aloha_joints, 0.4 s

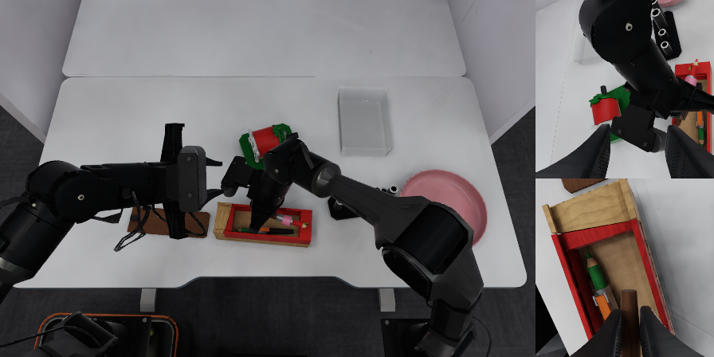R joints 46 116 -84 11 57 -29, 267 14 103, -6 22 -97, 93 -35 -14, 12. L joints -27 67 -66 -26 54 78, 236 84 340, 38 -61 -69, -88 -2 -47, 37. Camera -4 -4 876, 41 0 -91, 0 -100 0
[-0.469, 1.169, -1.143, -0.453, 0.937, 1.353, 0.37, 0.802, 2.021, -1.464, 0.199, 0.996, -0.514, 0.12]

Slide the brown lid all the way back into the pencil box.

[-0.469, 1.169, -1.143, -0.453, 0.937, 1.353, 0.38, 0.869, 2.046, -1.489, 0.129, 0.957, -0.631, 0.00]
